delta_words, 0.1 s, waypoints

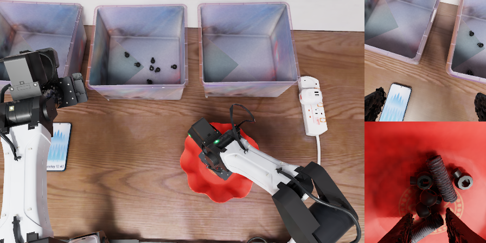R 119 893 197, 8 99 10, 73 1 -68, 32. L -295 665 338, -13 77 62, 98 0 21, 89. Camera 914, 1 94 35, 100 -1 0

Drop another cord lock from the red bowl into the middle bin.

R down 2 away 2 tipaway 0 open 1 L right 0 tipaway 0 open 1
